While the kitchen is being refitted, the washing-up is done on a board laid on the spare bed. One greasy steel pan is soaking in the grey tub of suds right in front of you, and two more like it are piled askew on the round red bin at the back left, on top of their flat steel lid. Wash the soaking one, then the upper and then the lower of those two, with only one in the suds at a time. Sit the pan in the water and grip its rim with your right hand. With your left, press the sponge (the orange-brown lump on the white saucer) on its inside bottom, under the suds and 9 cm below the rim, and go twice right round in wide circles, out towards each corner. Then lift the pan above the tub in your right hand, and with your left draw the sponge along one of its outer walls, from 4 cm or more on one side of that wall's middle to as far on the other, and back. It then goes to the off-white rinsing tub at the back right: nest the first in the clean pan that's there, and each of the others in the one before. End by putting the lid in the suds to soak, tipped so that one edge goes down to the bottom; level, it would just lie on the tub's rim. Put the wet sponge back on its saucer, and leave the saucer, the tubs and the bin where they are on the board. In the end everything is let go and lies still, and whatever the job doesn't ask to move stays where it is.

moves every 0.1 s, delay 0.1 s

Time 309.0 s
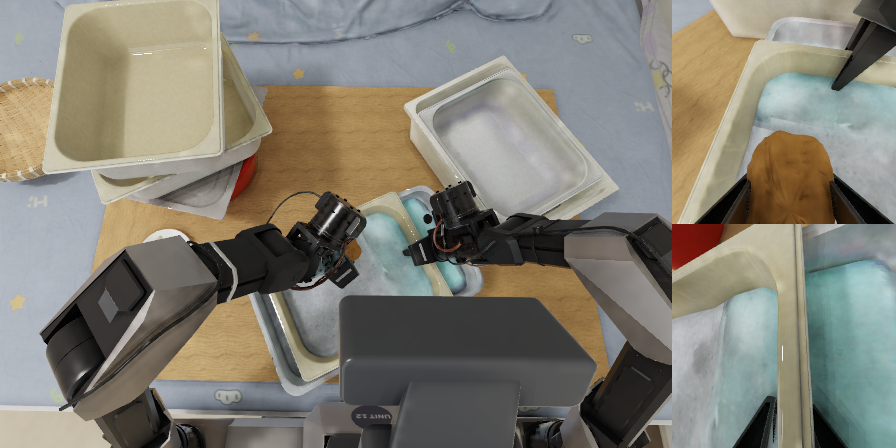C574 R540673286457590506583538541016 L507664282532592524559500419045

L505557497497509503490
L503546498497506502490
L503534501499503502490
L504528503
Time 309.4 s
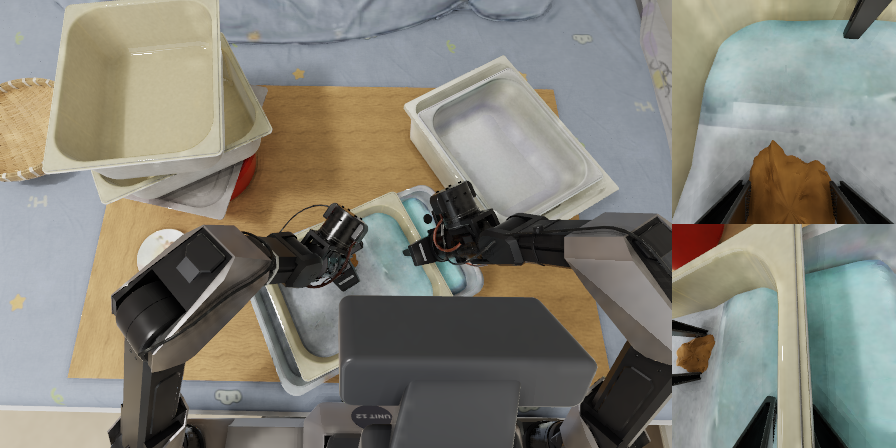C574 R540673286457590506583538541016 L509680282532593519551499414045

L488518495
L472510488
L453506477
L441507467497500503490
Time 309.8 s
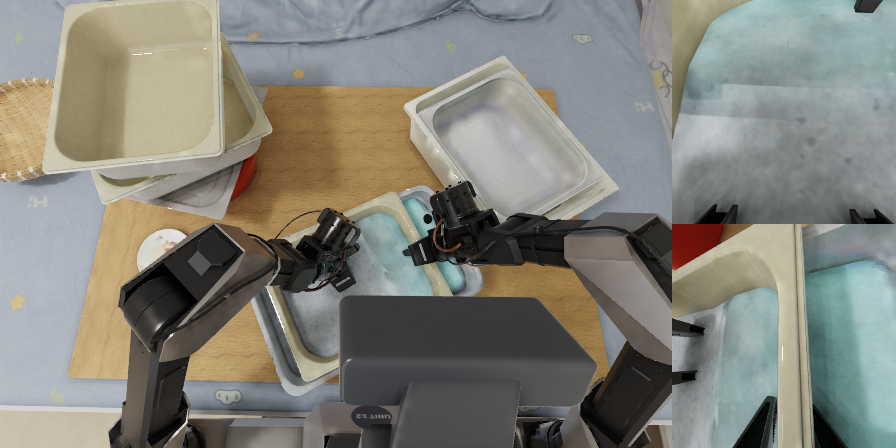C574 R540673286457590506583538541016 L506683281536591521550500414045

L458507452496500504490
L478507440496500505490
L504507433496502504490
L519507432495503503490
